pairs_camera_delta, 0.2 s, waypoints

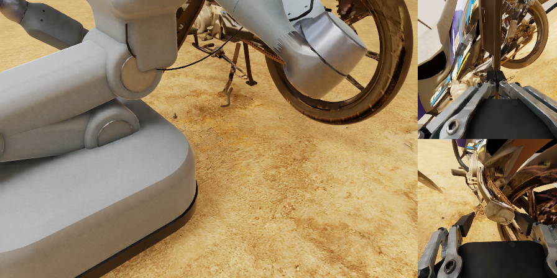R 182 -384 1096, -4 -10 99, 93 -37 0, 82. L -119 -396 1195, 94 -28 21, 32 93 -17, 2. Camera 767, 0 -81 -59

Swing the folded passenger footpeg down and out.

R: position x=-35 y=+11 z=+3 rotation rx=+3.0 ry=+7.1 rz=+1.4 grip=-1 | L: position x=+0 y=+0 z=+0 rotation rx=+0.0 ry=+0.1 rz=+0.0 grip=-2
